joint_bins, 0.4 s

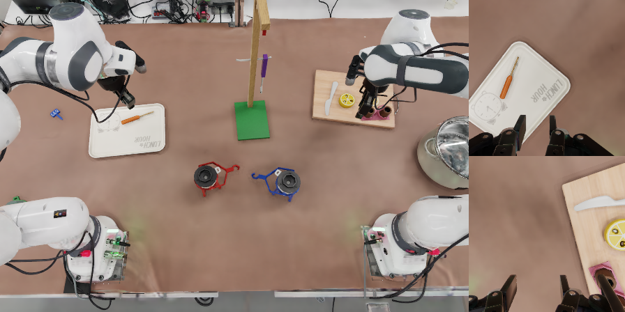R joints 0 -7 13 -138 5 121 -55, 404 -414 183, -21 0 -98, 89 -41 -19, 52. L joints 9 -24 -29 -141 -12 120 33, 393 378 265, 0 0 -100, -70 -71 0, 28. Camera -92 24 1045, 36 1 -93, 0 -100 -1

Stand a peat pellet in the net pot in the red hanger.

121 137 118 125 119 154 82 158 128 128 128 128 128 128 128 84
